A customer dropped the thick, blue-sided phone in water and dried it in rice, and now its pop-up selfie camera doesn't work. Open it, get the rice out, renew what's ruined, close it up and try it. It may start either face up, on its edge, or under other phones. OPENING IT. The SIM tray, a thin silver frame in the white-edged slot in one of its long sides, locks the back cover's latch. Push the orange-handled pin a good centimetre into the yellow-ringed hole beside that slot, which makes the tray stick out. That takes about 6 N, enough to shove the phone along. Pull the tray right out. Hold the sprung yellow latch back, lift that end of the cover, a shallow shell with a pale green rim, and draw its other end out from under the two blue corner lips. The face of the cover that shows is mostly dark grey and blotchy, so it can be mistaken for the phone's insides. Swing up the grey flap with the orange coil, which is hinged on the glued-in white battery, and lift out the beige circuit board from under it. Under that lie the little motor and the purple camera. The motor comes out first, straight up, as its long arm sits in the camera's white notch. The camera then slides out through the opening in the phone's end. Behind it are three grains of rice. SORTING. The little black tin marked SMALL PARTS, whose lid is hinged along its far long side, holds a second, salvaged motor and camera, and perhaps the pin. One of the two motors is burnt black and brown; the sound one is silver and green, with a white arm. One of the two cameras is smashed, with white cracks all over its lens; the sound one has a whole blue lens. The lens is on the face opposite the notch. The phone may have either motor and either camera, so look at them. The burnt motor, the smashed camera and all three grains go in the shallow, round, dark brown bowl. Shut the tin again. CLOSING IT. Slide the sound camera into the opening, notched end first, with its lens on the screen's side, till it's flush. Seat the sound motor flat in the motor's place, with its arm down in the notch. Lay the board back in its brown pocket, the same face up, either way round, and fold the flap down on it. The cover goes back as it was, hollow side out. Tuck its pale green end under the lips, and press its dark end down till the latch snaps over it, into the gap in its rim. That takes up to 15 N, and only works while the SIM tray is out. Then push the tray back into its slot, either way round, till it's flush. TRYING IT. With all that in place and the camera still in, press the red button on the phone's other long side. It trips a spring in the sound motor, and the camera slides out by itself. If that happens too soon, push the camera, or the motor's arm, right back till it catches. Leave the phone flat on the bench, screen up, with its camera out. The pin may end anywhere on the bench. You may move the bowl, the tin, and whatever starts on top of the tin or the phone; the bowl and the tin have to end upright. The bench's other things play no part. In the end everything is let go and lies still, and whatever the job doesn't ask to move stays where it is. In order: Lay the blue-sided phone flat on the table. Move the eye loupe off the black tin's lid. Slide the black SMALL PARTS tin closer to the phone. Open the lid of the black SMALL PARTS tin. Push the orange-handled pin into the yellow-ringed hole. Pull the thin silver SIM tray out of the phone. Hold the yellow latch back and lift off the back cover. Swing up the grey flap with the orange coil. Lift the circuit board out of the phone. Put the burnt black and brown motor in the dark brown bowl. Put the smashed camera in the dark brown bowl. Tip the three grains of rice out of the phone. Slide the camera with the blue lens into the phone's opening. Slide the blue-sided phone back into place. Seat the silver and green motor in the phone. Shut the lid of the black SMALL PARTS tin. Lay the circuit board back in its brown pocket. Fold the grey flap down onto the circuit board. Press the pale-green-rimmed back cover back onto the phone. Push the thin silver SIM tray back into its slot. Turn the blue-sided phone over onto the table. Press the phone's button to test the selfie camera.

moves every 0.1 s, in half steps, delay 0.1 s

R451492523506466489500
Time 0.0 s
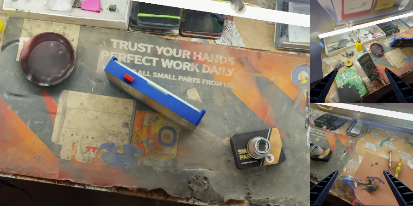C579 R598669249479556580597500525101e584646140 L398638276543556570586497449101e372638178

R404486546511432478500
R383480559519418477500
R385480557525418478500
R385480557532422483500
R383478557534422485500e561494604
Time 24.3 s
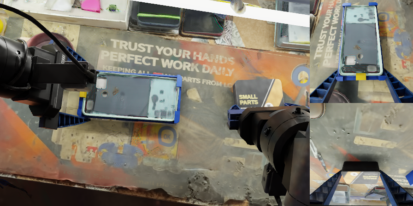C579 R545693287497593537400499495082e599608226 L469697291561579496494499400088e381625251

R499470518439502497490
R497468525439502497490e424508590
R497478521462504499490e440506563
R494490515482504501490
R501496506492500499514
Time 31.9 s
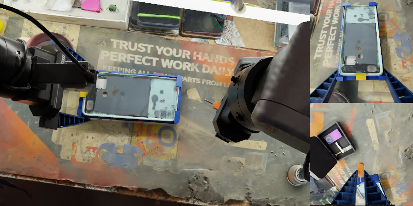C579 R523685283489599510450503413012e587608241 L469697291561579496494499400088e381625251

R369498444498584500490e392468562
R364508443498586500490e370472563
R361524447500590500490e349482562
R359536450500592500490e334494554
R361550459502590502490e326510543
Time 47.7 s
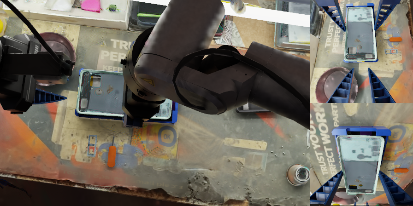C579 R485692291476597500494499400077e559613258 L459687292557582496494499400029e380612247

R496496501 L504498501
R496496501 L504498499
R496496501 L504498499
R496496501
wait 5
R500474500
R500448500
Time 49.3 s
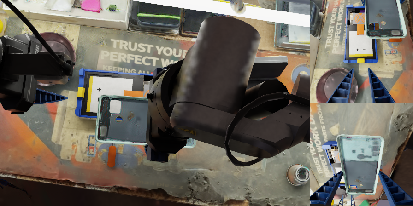C579 R497682275479598501493500400077e573605250 L460687292557582496494499400029e380612247

R581566401501498494490e578528454
R549572436e546544481
R516564473
R503540492
R505522489
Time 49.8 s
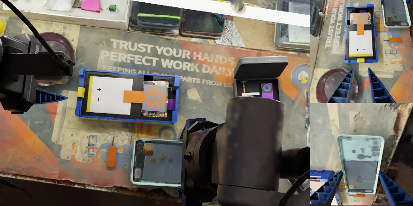C579 R509696260482598503494501400077e586610243 L460687292557582496494499400029e380612247

R501508496498500500514
R501504496
R501504496
R502504498500502500492
R502504498500502500491
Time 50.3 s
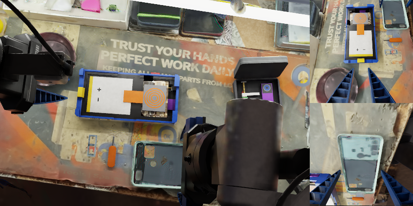C579 R509697260481598502494501400088e586611243 L460687292557582496494499400029e380612247

R501502496498500498494
hold
hold
hold
R502500502500500500512
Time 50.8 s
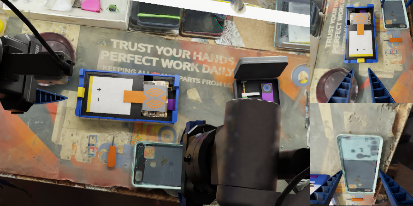C579 R509698259482598501494500400081e586611243 L460687292557582496494499400029e380612247

R502500500500500500512
R500500500500500500508
hold
hold
hold
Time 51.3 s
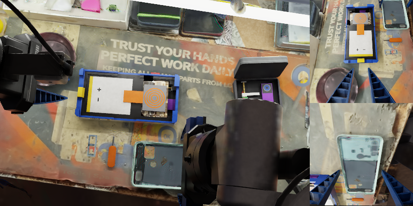C579 R509698259482598501494500400093e586610243 L460687292557582496494499400029e380612247

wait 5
R500472500 L464470515
R500444500 L428440531
R488434542503500508482 L444454530
R479440578504500516482 L484486512
R472460601503504520475
R469476608501504522484e487542524
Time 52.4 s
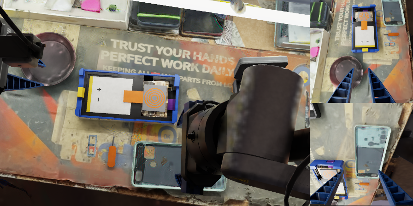C579 R507686268475597501495500400073e585609243 L451679296557582496494499400029e379610244

R467508608499504522488e482562531
R468530604497504523495
R480524559498502514500
R493508519499502506500
R496498503
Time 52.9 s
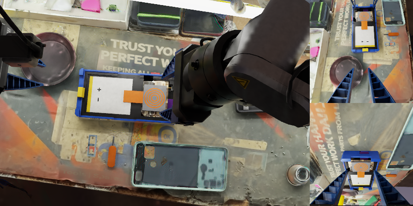C579 R500688290461592501494499400058e581619248 L451679296557582496494499400029e379610244

hold
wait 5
R500520498
R502540498
R503540493
R501526494
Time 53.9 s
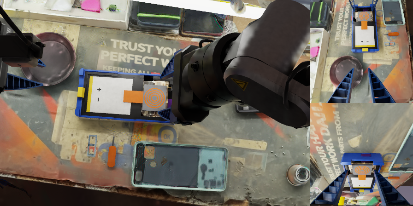C579 R500692290460592502494499400058e581621248 L451679296557582496494499400029e379610244

R500512498
R502506498
R502502498500500498477
R502502500500500498477
R502502500500500498487
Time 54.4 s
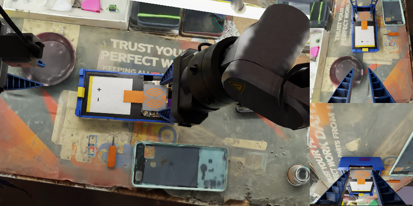C579 R500694290460592502494499400048e581622249 L451679296557582496494499400029e379610244

R502502498500500500489
R502502498500500500489
R502502500500500500489
R500486500498500474490
R498472498497500448490
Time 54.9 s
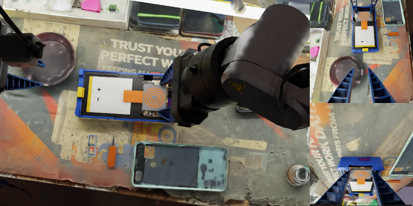C579 R500694290460592502494499400048e581622249 L451679296557582496494499400029e379610244

R488460502499498437490
R484458504499498437490
R484470504500498458490
R486482504501498480490
R495492505501500492514e465468495
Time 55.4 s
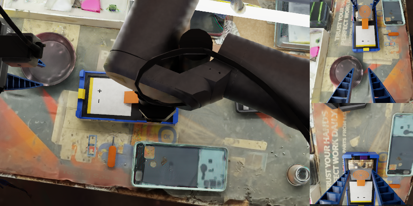C579 R499687289508600498493499400048e553609258 L451679296557582496494499400029e379610244

R494494503500500498511e477464491
R513500506503500518507
R525508503503500538500
R536516497503502546500
R532516495503502546500
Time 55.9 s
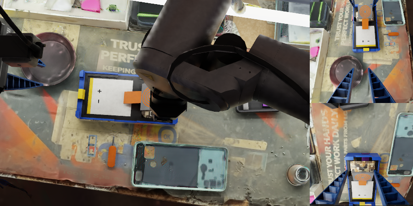C579 R501688290493600500494500400058e561607255 L451679296557582496494499400029e379610244

R514512496502502554477
R493506497501502564477
R484498498500504540484
R480492501499504510495
R464466503502498498500
